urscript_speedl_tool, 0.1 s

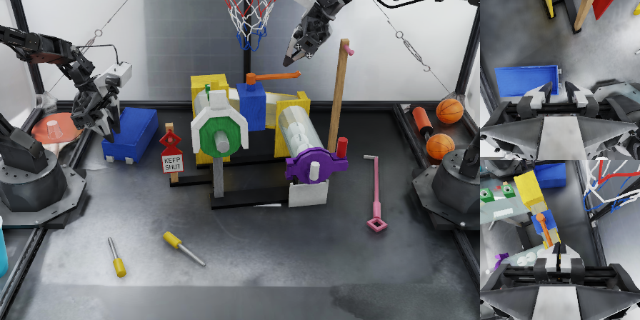R 106 490 1055, -55 82 12, 22 0 98, 0. L -299 645 993, 35 93 -4, -20 3 -98, 31. Camera 729, 0 59 81, 100 0 0

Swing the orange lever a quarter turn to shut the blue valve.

speedl(in_tool([0.000, 0.000, 0.000, 0.00, 0.00, 0.00]), a=5) # right
rq_move(255) # right
speedl(in_tool([-0.002, -0.003, 0.006, 0.00, 0.00, 0.00]), a=5) # left
rq_move(157) # left
